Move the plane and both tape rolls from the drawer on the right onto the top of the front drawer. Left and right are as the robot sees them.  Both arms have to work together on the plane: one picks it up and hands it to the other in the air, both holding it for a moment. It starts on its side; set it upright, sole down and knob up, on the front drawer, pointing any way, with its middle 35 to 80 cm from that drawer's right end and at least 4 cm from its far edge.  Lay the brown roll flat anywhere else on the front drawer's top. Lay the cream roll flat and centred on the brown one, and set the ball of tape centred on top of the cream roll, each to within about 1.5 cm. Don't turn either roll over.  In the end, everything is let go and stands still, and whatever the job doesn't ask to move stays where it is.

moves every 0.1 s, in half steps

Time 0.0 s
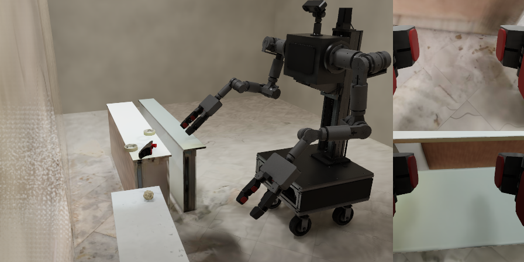C520 R485694794428566478470499595106e624639848 L563721597434570475465500594106e703641642 E500541

R497500509500502500500e498500499
R493504544499512496500e496500501 L494496506
R484502586500524494500e485498499 L493494508
R479498624501534492500e478496501 L494496504
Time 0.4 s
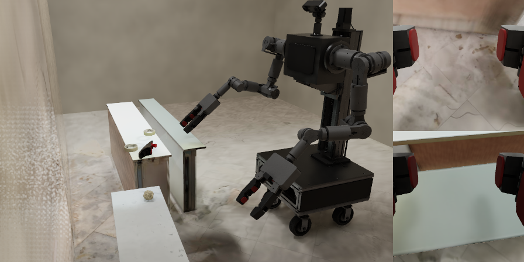C520 R483693805428568486481500598106e622639848 L563721597434571475465500594106e703641642 E500541

R482494655500542489500e472496501 L494498504
R492488682496552488500e467494499 L496496505
R508486701494562487500e462492499 L497498503
R528482710492568487500e458490498
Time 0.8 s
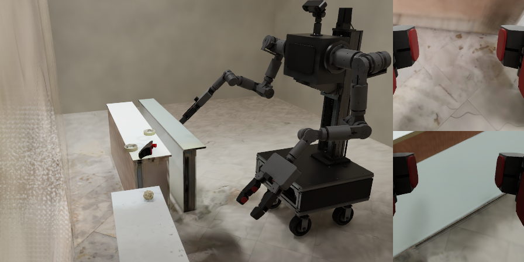C520 R481690844434574512521503598106e614638848 L563722597434571475465500594106e703641642 E500541

R553482706488572487500e456488497
R581484695483578488500e456486499
R606486678481580487500e454484498
R626490652479580486500e455482496
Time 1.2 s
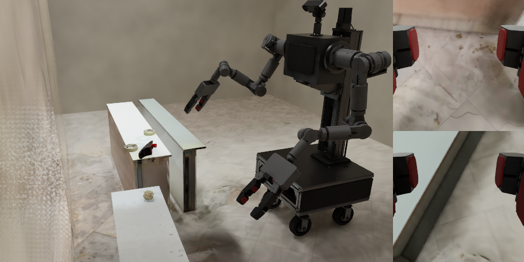C520 R499686883455582535571509569106e605634847 L563722597434571475465500594106e703641642 E500541

R642494619479580488500e458482498
R649498583476578489500e461482497
R645502552476574489500e463482497
R639504522477568487500e465482498
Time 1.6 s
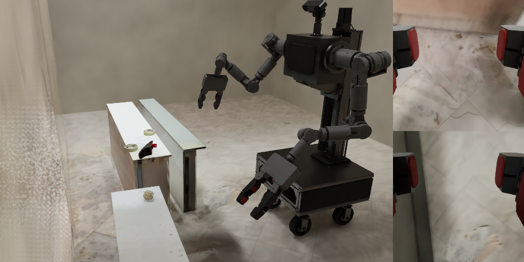C520 R528685899483591537598511518106e596631847 L563722597434571475465500594106e703641642 E500541

R627502501477560487500e469482497
R611502487480552491500e475486498
R589502477484542492500e482490498
R565502479488530493500e485490499
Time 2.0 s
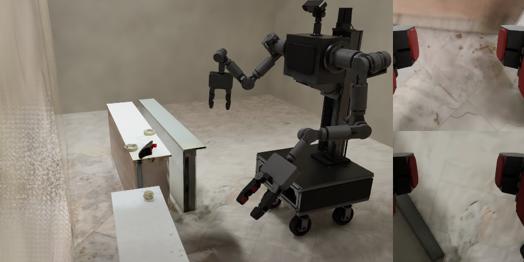C520 R549684897501596527599504483106e591628846 L563722597434571475465500594106e703641642 E500541

R537502486491518495500e491494501
R517502493497508497500e496498501
R509502499
R508504501
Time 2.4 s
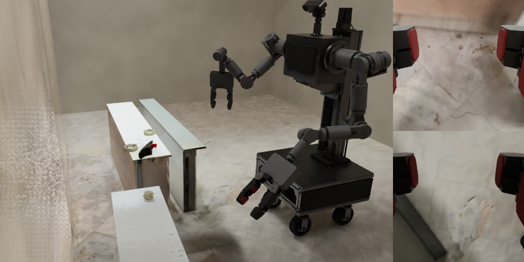C520 R552684896503597525597503478106e590627846 L563722597434571475465500594106e703641642 E500541

R506504500
R506504500
R506504500
R504502499
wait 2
L491494507496506501500e500500500
L465476526483518505500e499500497
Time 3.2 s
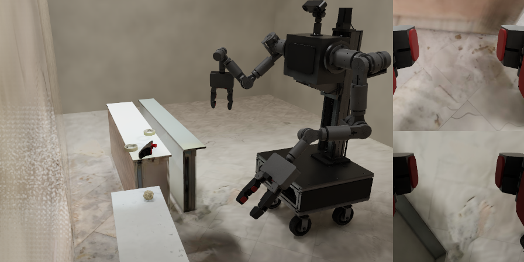C520 R552684896503597525597503477106e590627846 L561720598432569475468503595106e703641642 E500541

L434452555469536508500e498500495
L409428593455554512500e496500492
L397412639445568518500e497500490
L397398690434580523500e495500490
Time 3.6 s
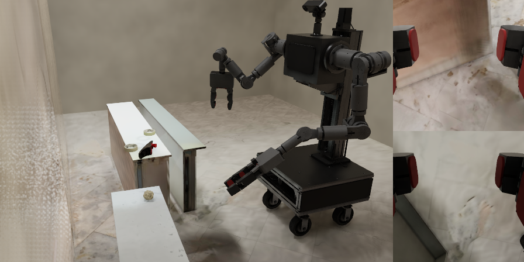C520 R552684896503597525597503477106e590627846 L541704623417554487508536593106e702641641 E500541

L416394738428586527500e495500492
L447394781428588534500e495500492
L493404808431590539500e495500490
L541418817434590542500e496500492
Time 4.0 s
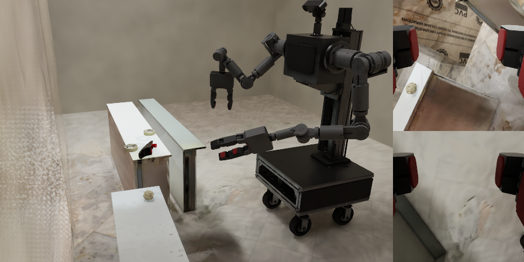C520 R552684896503597525597503477106e590627846 L533682685408532525540582542106e701642639 E500541

L582434804442582543500e496500494
L610452774453574541500e495500496
L617470723461562537500e497500497
L602482660473546528500e500500500
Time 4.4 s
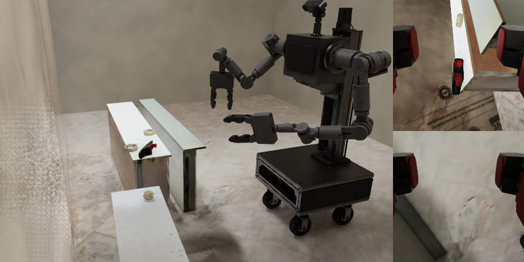C520 R552684896503597525597502477106e590627846 L555673739423522560523597494106e700642638 E500541

L565490590486526516500e499500497
L525496530495510507500e500500500
L503500503
hold
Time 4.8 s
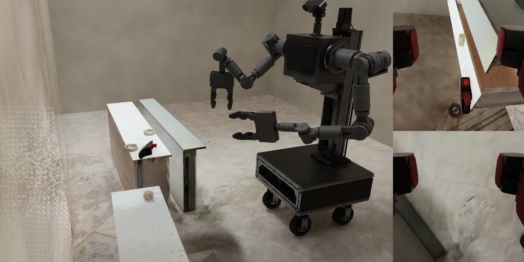C520 R552684896503597525597502477106e590627846 L561672746427520566517598488106e700642638 E500541

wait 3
B505502500
B509504502
B514505503
B517506504
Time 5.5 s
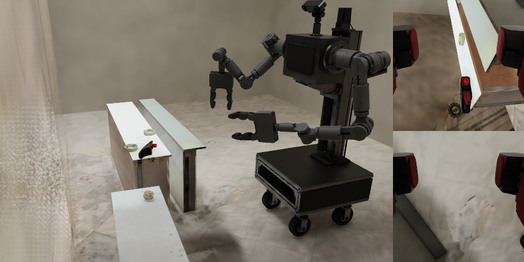C520 R550684895503597525597502477106e588627845 L559672745427520565517598488106e699642637 E500541

B519507504
B519507504
B519508505
B519508505
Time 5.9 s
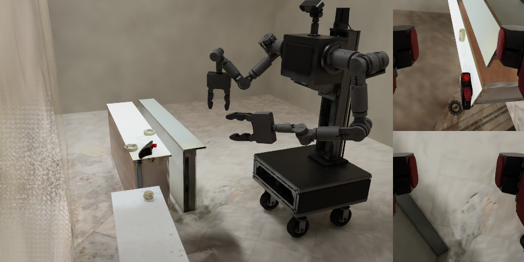C520 R545684891503597525598502478106e584627841 L555672741427520565517598488106e695642634 E500541

B519508505
B519508505
B519508505
B519508505
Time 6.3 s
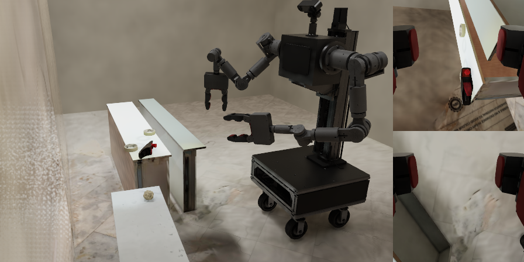C520 R540684886503597525598502479106e579627837 L551672737426520564517598488106e692642631 E500541

B519507505
B519507505
B519507505
B519508505
